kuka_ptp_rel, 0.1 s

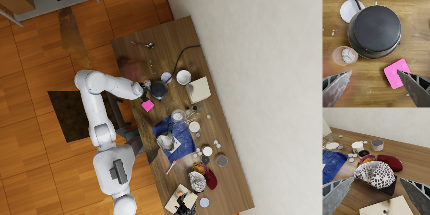R joints -15 22 -21 -111 70 1 18, 346 -413 192, 75 28 -61, 35 -94 0, 82. L joints 109 34 -57 -123 -123 11 13, 267 385 119, 26 0 -97, 5 -100 1, 81. Camera 324 181 1450, 2 5 -100, 95 -31 0

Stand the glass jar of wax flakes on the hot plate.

L: PTP_REL {A1 0.83, A2 0.21, A3 0.62, A4 2.64, A5 4.74, A6 0.03, A7 -4.78}
L: GRIP(82.6)
